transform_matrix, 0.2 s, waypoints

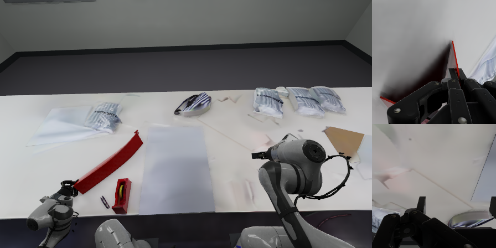R 351 -362 390, 46 -1 -89, 1 100 0, 89. L 415 767 42, 83 -1 -56, 50 49 72, 7. Camera -47 33 1131, 65 -2 -76, -5 -100 -2
right matrix: -0.887 0.008 0.461 0.351 0.006 1.000 -0.005 -0.362 -0.461 -0.002 -0.887 0.390; gripper: 0.089
left matrix: -0.266 0.498 0.826 0.415 0.874 0.486 -0.012 0.767 -0.407 0.719 -0.564 0.042; gripper: 0.007

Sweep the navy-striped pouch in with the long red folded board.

left matrix: -0.271 0.505 0.819 0.415 0.871 0.490 -0.014 0.764 -0.409 0.710 -0.573 0.040; gripper: 0.000
